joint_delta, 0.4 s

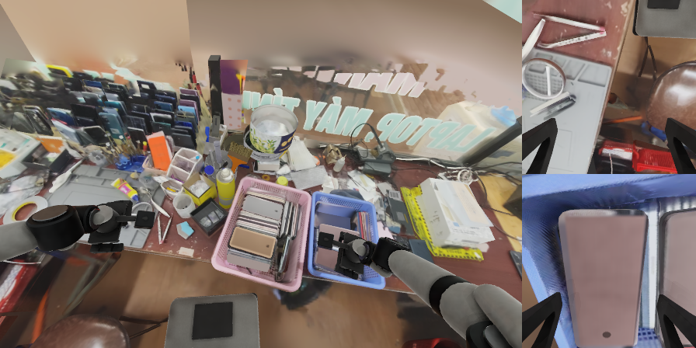R joints -82 79 -119 -85 26 1 -34, 233 -459 113, 5 8 -100, 92 -39 1, 78. L joints -54 73 -74 -140 -6 59 -56, 315 196 183, 3 3 -100, -100 -4 -3, 89. Camera 96 -135 814, 55 -10 -83, -6 -99 8

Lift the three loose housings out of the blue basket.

R516496503505500497507499
